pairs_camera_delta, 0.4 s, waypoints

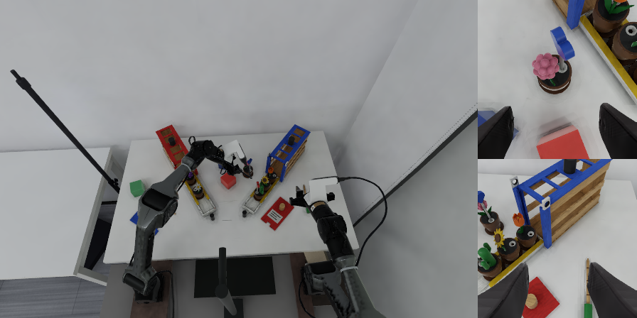R 232 107 894, -9 -36 93, 99 -12 5, 45. L -15 24 1087, 52 28 81, 39 76 -52, 65. Camera 1032, -2 -56 -83

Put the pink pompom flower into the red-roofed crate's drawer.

R: position x=+0 y=+0 z=+0 grip=-1 | L: position x=+48 y=+26 z=+77 rotation rx=+0.0 ry=+0.2 rz=-0.1
